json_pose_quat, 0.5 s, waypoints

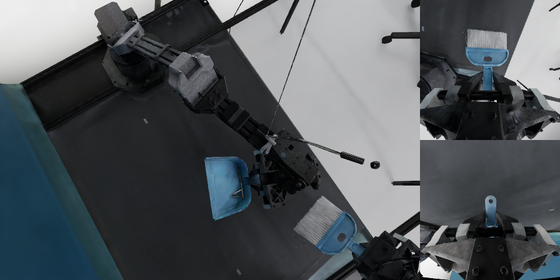R -103 63 74, 33 -17 -93, 40 92 -3, 22. L -216 338 153, 0 -27 -96, -95 -30 8, 24. Camera 11 9 792, -10 -15 -98, -85 53 0
{"right": {"position": [-0.103, 0.063, 0.074], "rotation": [0.180, 0.196, 0.963, -0.051], "gripper": 0.022}, "left": {"position": [-0.216, 0.338, 0.153], "rotation": [0.108, 0.801, -0.583, 0.081], "gripper": 0.024}}

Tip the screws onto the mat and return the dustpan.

{"right": {"position": [-0.071, 0.111, 0.082], "rotation": [0.010, 0.320, 0.947, -0.005], "gripper": 0.000}, "left": {"rotation": [0.108, 0.801, -0.583, 0.080], "gripper": 0.000}}
